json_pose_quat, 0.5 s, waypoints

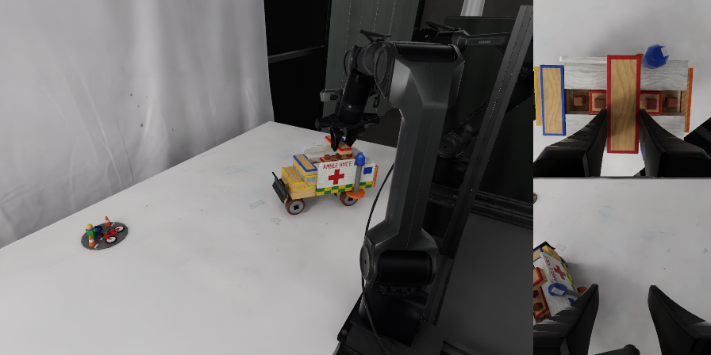R 272 -258 252, 63 35 -69, 27 -94 -23, 49. L 232 -36 182, 21 -18 -96, -64 -77 0, 31. Camera -47 715 497, 50 -73 -47, -83 -56 0
{"right": {"position": [0.272, -0.258, 0.252], "rotation": [0.156, -0.916, -0.085, -0.358], "gripper": 0.049}, "left": {"position": [0.232, -0.036, 0.182], "rotation": [0.047, 0.931, -0.338, 0.131], "gripper": 0.031}}

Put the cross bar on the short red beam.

{"right": {"position": [0.245, -0.262, 0.246], "rotation": [0.120, -0.902, -0.170, -0.378]}, "left": {"position": [0.227, -0.035, 0.181], "rotation": [0.044, 0.931, -0.340, 0.122], "gripper": 0.000}}
